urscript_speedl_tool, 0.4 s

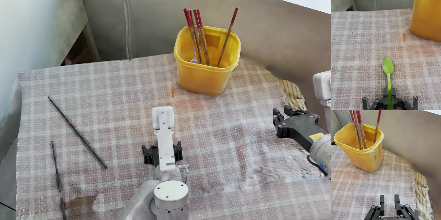R 247 693 335, -26 57 78, 96 4 29, 19. L -10 827 315, -9 67 73, 99 0 13, 6. Camera 853, 0 90 44, 100 0 0

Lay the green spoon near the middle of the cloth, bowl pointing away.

speedl(in_tool([0.000, 0.000, 0.000, 0.00, 0.00, 0.00]), a=5) # right
rq_move(183) # right
speedl(in_tool([-0.010, -0.002, 0.009, 0.00, 0.00, -0.01]), a=5) # left
rq_move(255) # left
